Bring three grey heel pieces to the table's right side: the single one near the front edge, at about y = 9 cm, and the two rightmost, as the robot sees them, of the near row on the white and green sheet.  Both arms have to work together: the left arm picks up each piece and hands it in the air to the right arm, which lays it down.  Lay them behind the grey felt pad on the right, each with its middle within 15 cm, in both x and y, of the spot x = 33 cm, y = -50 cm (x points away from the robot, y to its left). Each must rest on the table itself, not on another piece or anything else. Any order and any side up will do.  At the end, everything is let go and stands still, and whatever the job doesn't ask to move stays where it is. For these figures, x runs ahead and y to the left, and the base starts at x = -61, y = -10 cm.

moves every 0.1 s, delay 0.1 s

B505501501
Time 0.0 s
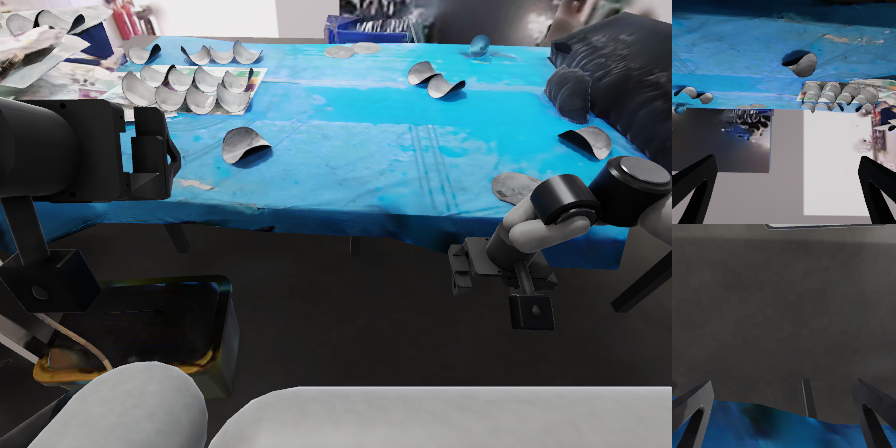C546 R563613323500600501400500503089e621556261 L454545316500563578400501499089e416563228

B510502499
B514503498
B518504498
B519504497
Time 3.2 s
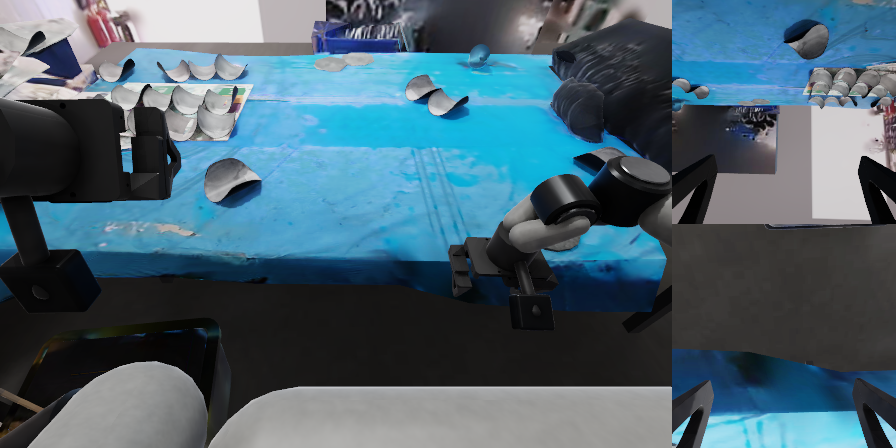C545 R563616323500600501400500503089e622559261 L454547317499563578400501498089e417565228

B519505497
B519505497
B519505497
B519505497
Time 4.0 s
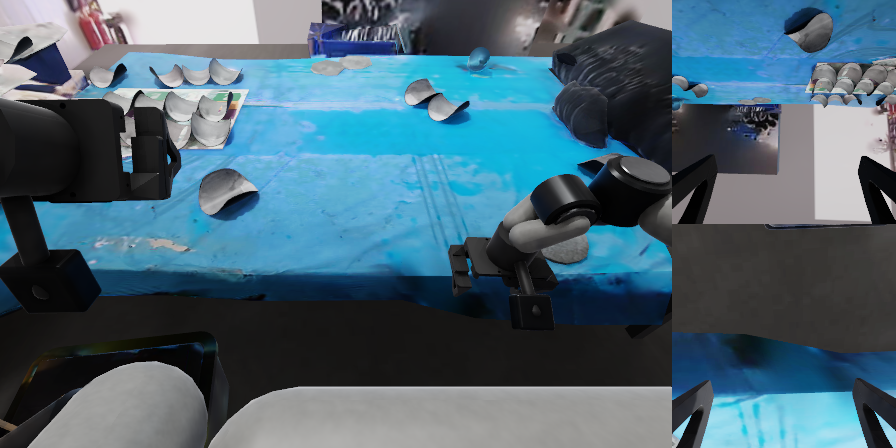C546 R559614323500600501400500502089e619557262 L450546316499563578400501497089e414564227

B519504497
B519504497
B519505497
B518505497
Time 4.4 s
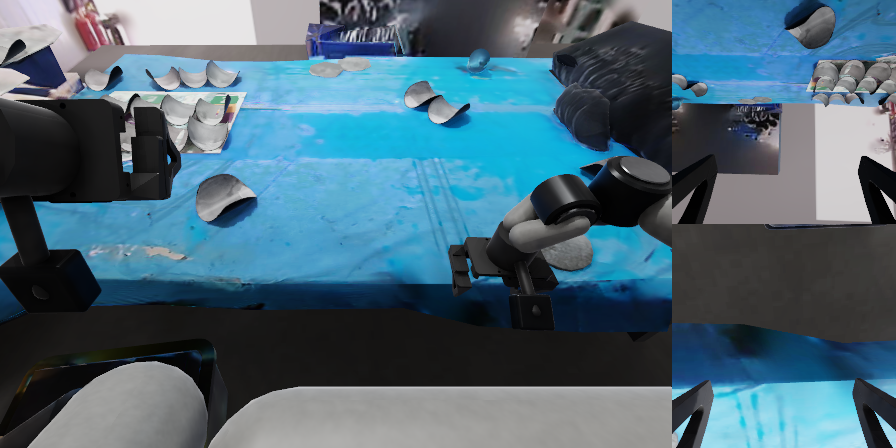C546 R563617324500600501400500502089e622560262 L454549316499563578400501497089e418567227

B518505497
B518505497
B519505497
B519505497
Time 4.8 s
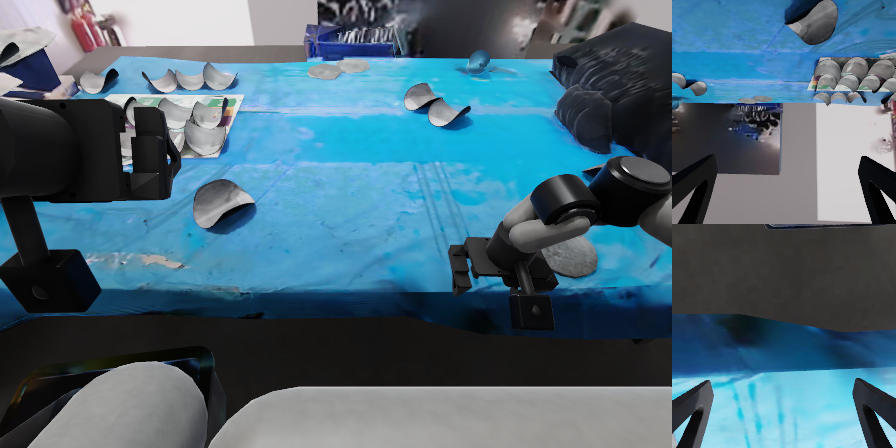C545 R561614325500600501400500504089e619557263 L451545320500563578400501499089e414563231

B519504497
B519504497
B519504497
B519505497
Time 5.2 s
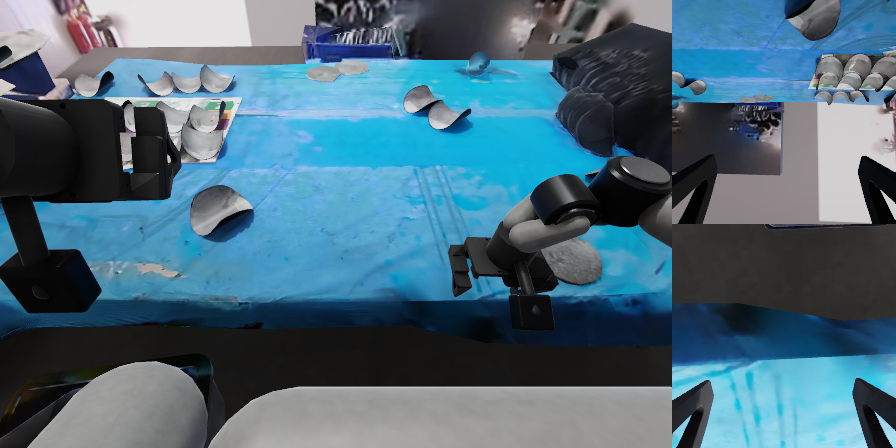C546 R561617323500600501400500503089e619560261 L452548316500563578400501498089e414566228

B519505497
B519505497
B519505498
B518505498
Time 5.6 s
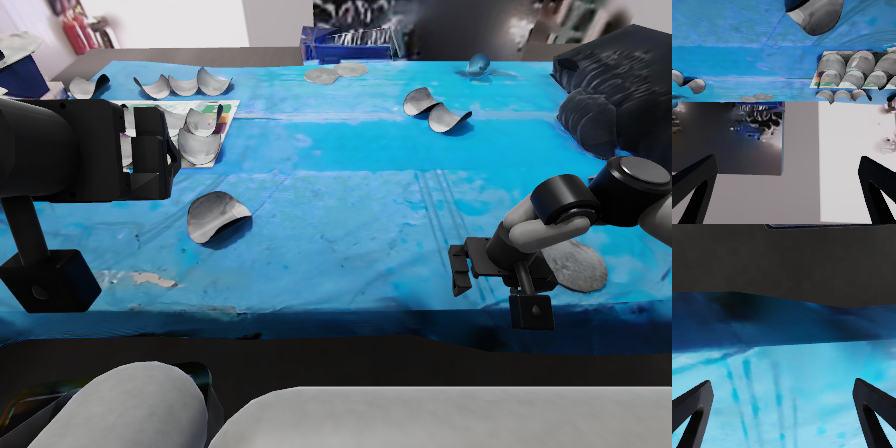C546 R558616326500600501400500502089e617559264 L449548319499563578400501498089e412565230

B518505497
B518504497
B519504497
B519504497
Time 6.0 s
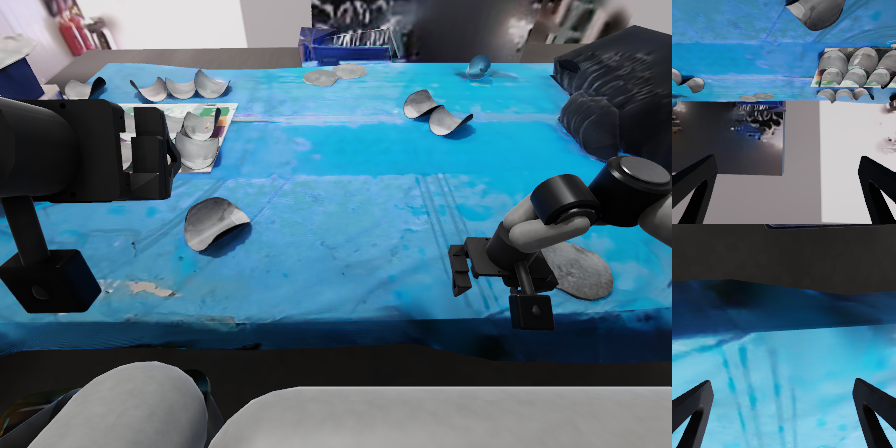C546 R561616324500600501400500503089e620559262 L452547318500563578400501498089e415565229

B519505497
B519505497
B519505497
B519505497
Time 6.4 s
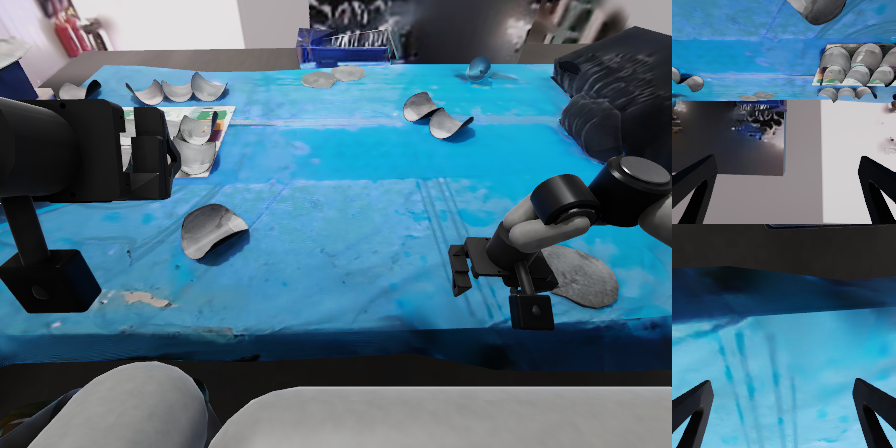C546 R561616322500600501400500503089e619560260 L452548315500563578400501499089e414566227

B519505497
B519505497
B519505497
B518504497
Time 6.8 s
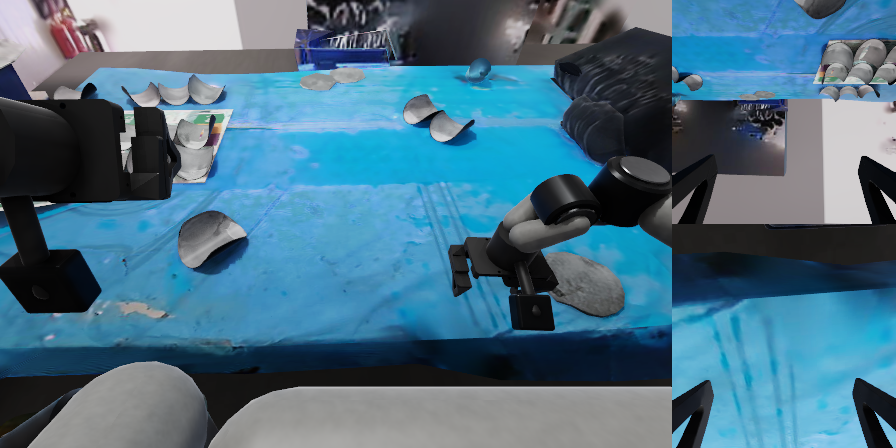C546 R563616323500600501400500502089e622559261 L454548315499563578400501497089e417565226

B518504497
B518504497
B519505497
B519505497
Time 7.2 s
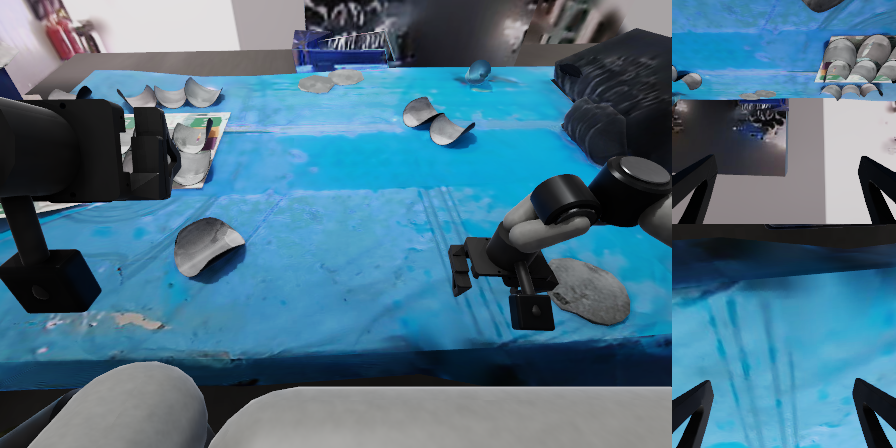C546 R558618320500600501400500502089e617561258 L449549312499563578400501498089e412567224

B519505497
B519505497
B519505497
B519505498
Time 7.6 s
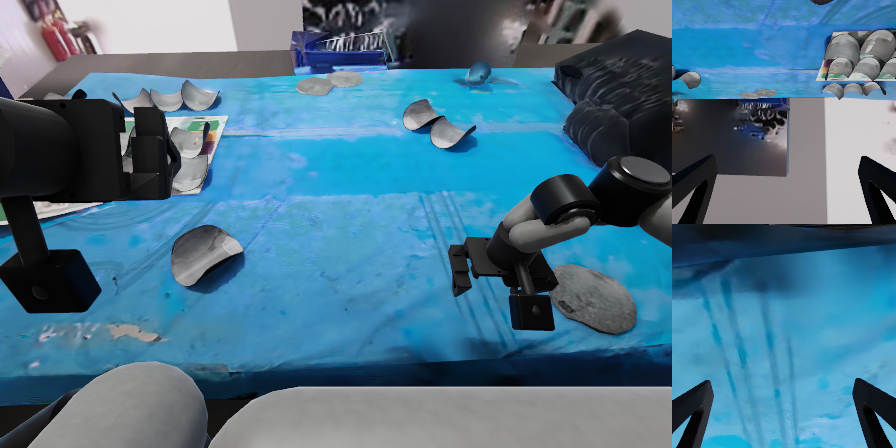C547 R559617323500600501400500502089e618560261 L450549315499563578400501497089e414566226

B519505497
B514504498
B509503499
hold
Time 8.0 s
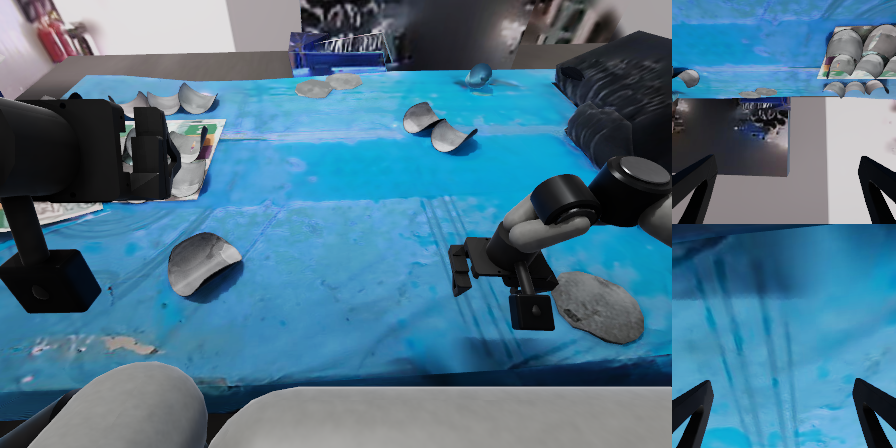C546 R561617323500600501400500502089e620560261 L452549316499563578400501498089e415566227

hold
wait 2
L500500501e500500500
L499501503e499500502
L498502505e499500504
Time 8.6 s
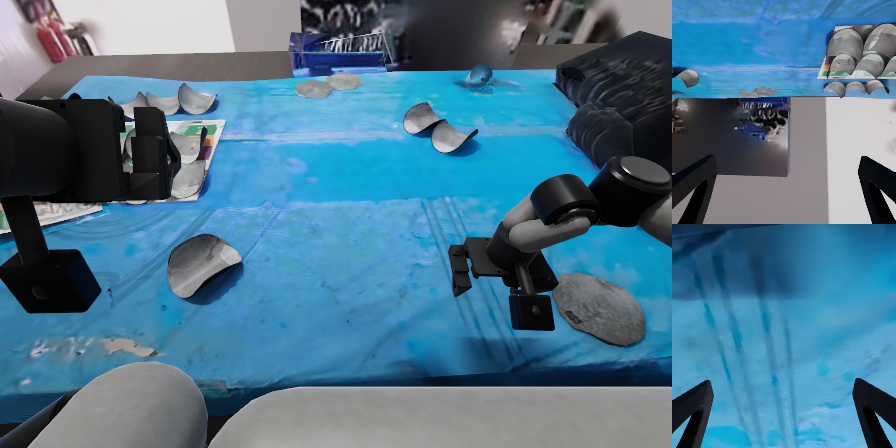C546 R561613323500600501400500503089e619556261 L452545317500563578400501499089e414562229

L496503509499500499500e498500506
L496503511e497499508
L495504514499501500500e497499510
L495504516e496499512
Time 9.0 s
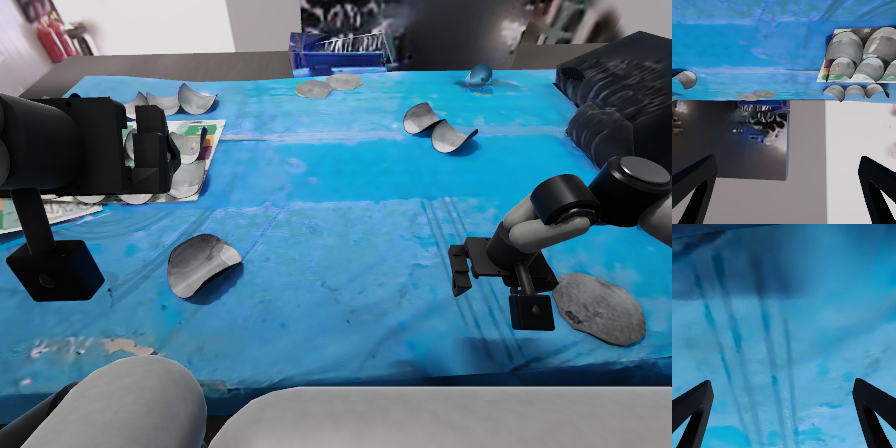C546 R561613323500600501400500503089e619556261 L450547322501564577400503498089e413562232

L495506518499502500500e496498513
L495507520499502500500e495497514
L495509521498502500500e495497516
L495509522498502501500e495496518
